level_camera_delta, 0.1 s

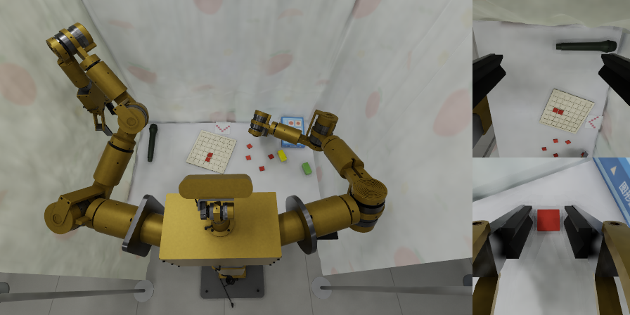R 163 1227 819, 24 79 57, 92 0 -39, 35. L -524 855 597, -3 100 0, -4 0 100, 91. Camera 1248, -1 89 46, 100 1 0

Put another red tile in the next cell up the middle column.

R499502500500500500501 L500500500500500500500
